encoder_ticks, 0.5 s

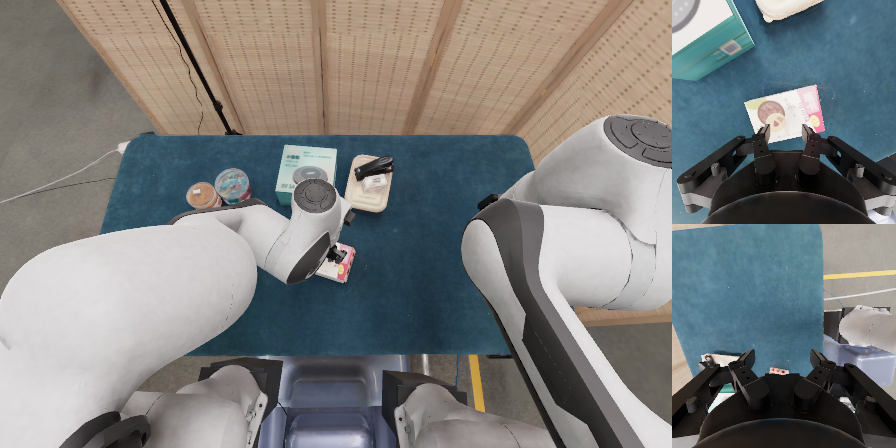R joints -1 -41 1 -152 0 112 46, 332 -251 319, 0 0 -100, -100 2 0, 85. L joints 2 -1 -30 -154 -1 153 -46, 364 56 103, 0 1 -100, -46 -89 -1, 50. Camera 147 7 854, 37 2 -93, 8 -100 1
2040,1584,2055,315,2051,3318,2566,85,2071,2036,1705,295,2040,3791,1528,50

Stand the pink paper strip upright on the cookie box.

2040,1584,2055,315,2051,3318,2566,85,2016,1883,1689,329,1919,3617,1559,50
